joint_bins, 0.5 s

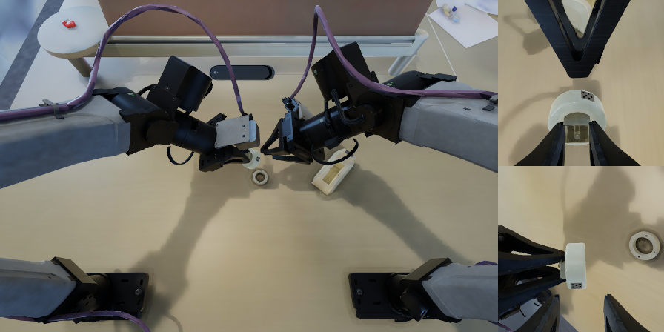R joints 29 92 61 -34 -38 38, 264 -48 144, 0 69 -72, -2 -72 -69, 30. L joints -35 97 60 -23 35 45, 266 11 124, 1 -71 -71, -100 -2 0, 17. Camera 56 1 559, 39 0 -92, 0 -100 0

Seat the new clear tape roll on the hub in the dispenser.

136 135 128 141 131 137 87 128 127 128 129 129 128 30
